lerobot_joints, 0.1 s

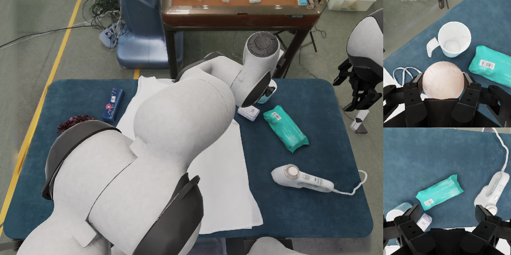R joints -6 -7 -16 -123 -3 114 24, 466 -444 306, -5 -1 -100, -100 -1 5, 85. L joints -41 33 2 -96 -3 149 -42, 588 -238 173, 26 -23 -94, -65 -76 1, 57. Camera 151 3 837, 39 0 -92, -2 -100 -1
{"right_j1.pos": -5.9, "right_j2.pos": -6.6, "right_j3.pos": -15.6, "right_j4.pos": -122.9, "right_j5.pos": -3.4, "right_j6.pos": 114.0, "right_j7.pos": 24.2, "right_grip.pos": 100, "left_j1.pos": -41.0, "left_j2.pos": 33.2, "left_j3.pos": 1.6, "left_j4.pos": -95.6, "left_j5.pos": -3.0, "left_j6.pos": 149.2, "left_j7.pos": -41.6, "left_grip.pos": 67}

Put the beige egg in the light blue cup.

{"right_j1.pos": -5.9, "right_j2.pos": -6.6, "right_j3.pos": -15.6, "right_j4.pos": -122.9, "right_j5.pos": -3.4, "right_j6.pos": 114.0, "right_j7.pos": 24.2, "right_grip.pos": 100, "left_j1.pos": -41.9, "left_j2.pos": 35.1, "left_j3.pos": 2.0, "left_j4.pos": -92.0, "left_j5.pos": -2.6, "left_j6.pos": 146.7, "left_j7.pos": -42.7, "left_grip.pos": 20}
